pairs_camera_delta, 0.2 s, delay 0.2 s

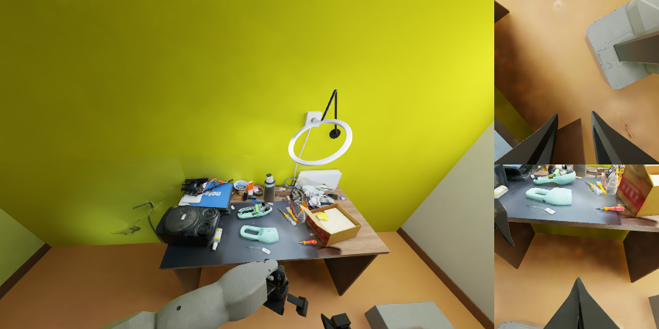R 260 526 539, -14 -6 99, 99 -10 13, 0. L 116 525 596, 16 87 47, -47 48 -74, 37. Base. Camera 870, 0 -83 -56

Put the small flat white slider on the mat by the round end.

R: position x=+0 y=+0 z=+0 rotation rx=+0.0 ry=+0.0 rz=+0.0 | L: position x=+0 y=+0 z=+0 grip=-1 | base forward=+20 left=+4 turn_left=-0.3
